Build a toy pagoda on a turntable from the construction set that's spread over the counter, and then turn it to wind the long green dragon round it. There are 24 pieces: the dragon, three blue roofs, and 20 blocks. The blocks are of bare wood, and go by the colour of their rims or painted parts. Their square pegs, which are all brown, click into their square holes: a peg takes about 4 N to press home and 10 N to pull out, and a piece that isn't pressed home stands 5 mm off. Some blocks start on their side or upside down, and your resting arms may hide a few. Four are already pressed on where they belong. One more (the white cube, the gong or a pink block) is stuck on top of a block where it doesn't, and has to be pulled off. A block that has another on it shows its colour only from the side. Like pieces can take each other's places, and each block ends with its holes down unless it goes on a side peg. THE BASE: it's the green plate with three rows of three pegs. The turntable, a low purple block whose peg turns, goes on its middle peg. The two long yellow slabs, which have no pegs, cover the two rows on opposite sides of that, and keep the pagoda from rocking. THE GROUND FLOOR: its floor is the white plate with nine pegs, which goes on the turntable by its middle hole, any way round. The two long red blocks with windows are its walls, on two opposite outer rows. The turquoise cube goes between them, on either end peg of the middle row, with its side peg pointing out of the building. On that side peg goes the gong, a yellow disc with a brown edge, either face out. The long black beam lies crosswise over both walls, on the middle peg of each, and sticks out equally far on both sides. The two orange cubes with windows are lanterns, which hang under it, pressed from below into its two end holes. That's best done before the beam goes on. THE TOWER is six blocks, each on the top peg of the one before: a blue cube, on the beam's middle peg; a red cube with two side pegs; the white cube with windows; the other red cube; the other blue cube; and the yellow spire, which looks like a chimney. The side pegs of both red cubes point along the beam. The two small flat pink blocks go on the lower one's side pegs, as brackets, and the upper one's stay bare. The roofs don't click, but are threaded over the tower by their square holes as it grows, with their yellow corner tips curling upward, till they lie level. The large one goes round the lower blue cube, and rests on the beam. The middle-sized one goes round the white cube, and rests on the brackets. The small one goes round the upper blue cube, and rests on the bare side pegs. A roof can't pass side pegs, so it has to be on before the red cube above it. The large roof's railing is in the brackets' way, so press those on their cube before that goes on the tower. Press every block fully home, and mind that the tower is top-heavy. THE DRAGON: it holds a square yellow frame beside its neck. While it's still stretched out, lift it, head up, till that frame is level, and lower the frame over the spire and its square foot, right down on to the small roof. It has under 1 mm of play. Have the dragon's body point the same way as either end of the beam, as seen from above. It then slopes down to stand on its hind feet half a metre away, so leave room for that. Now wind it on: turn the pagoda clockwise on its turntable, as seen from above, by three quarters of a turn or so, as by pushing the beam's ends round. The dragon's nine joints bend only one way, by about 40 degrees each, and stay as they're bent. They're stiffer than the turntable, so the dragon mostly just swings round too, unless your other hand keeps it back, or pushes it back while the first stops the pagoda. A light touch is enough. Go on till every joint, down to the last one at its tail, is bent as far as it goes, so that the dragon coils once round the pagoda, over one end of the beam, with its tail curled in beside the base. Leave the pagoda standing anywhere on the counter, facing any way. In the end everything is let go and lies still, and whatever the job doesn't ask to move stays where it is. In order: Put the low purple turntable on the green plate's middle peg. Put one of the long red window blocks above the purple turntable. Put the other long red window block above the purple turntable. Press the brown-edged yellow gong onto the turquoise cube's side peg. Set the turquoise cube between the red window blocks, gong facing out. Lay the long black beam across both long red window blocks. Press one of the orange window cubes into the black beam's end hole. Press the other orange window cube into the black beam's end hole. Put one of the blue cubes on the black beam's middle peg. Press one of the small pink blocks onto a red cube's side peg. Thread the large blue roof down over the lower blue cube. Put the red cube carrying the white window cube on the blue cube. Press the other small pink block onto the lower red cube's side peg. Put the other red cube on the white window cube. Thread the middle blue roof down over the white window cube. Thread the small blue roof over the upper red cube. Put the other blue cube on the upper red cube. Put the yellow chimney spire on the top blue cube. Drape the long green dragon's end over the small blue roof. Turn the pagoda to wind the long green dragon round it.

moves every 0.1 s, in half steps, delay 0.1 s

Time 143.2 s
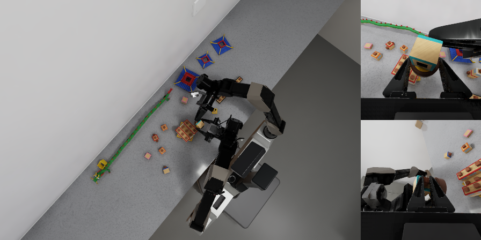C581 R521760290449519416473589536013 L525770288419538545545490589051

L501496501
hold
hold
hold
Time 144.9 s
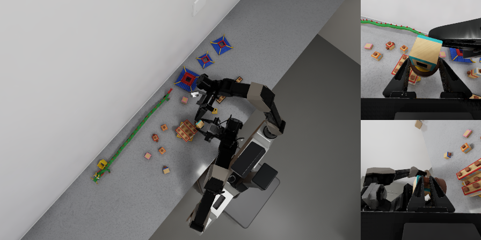C581 R521760290449519416473589536013 L525770288419538545545491589051

L501496499
L501496499
L501496499
L501496499
L501496499
L501496499
L501496499
L501496499
L501496499
L501496499
L501506501
L500516500497500500490
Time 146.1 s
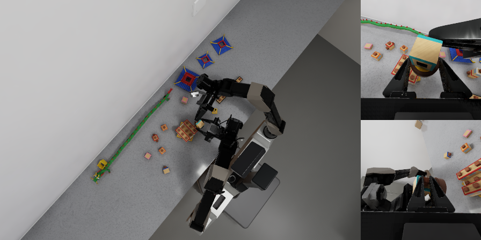C581 R521760290449519416473589536013 L525770288419537545545490589051

L500518500496500498490
L501520501
L501518501
R502496496 L500514503
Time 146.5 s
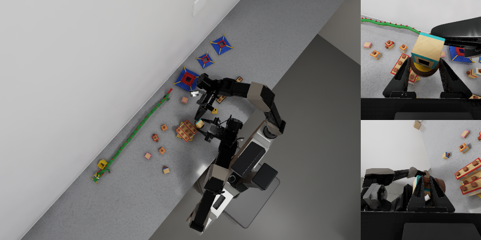C581 R521760291448520417474589537013 L525771288419538545545490589051

R502494493 L499512501
R502496493 L499512501
R502496493 L499512501
R502496493 L499512501
R502496493 L499512501
R502494493 L499512501
R502494493 L499512501
R502494493 L499510501
R502494493 L499510501
R502494493 L499510501
R503494495 L499512501
R503496495 L498502504496502498490
R502496493 L498494507
R502496493 L497496511
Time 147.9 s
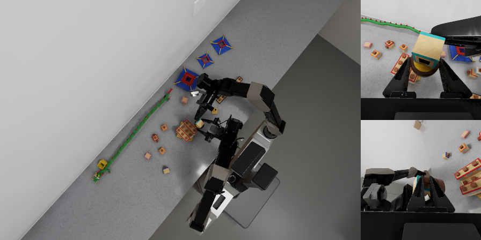C581 R521759291448519417473589537013 L525770288420539545546491589051

R503502495 L495502512
R502506496 L493508504
R500506494 L492508500
R502504493 L496506496
